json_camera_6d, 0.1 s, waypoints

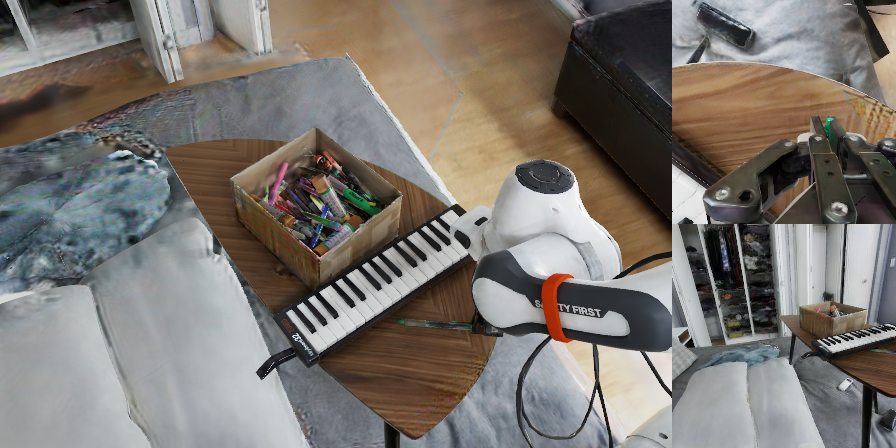R 227 160 1079, -7 63 77, -6 77 -64, 9. Camera 973, 1 -63 -78
{"arm": {"position": [0.227, 0.160, 1.079], "rotation": [0.996, 0.093, 0.013, -0.064, 0.768, -0.637], "gripper": 0.009}}

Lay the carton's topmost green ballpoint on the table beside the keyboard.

{"arm": {"position": [0.228, 0.172, 1.092], "rotation": [0.995, 0.088, 0.052, -0.036, 0.774, -0.632], "gripper": 0.000}}
